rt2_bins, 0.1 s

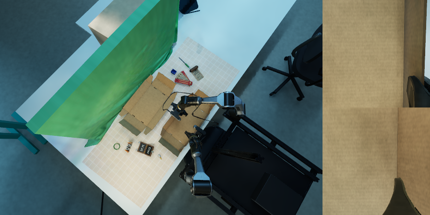R 350 -4 45, 0 21 -98, 100 1 0, 37. L 146 64 57, 1 -26 -97, -100 -2 0, 2. Camera 319 238 1218, 13 -16 -98, -78 -63 0

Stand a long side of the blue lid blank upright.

0 126 128 129 129 128 129 192 128 127 129 124 125 129 255
